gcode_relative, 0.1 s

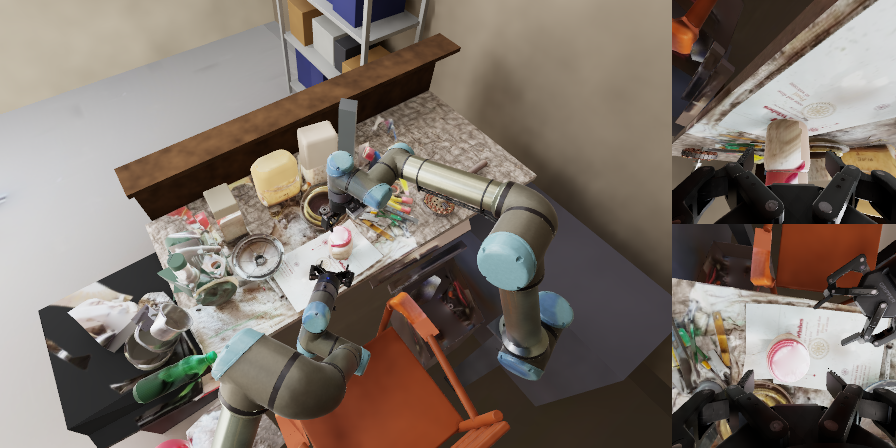R 605 -148 194, 0 -1 -100, -12 99 -1, 88. L 531 -73 86, 59 -60 -53, 71 70 0, 88. Camera 33 256 1267, 45 -30 -84, -56 -83 0

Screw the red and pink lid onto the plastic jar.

T1 G91 G1 X-0.4 Y-0.1 Z-2.0 A-0.1 B0.2 C0.1 S87.6
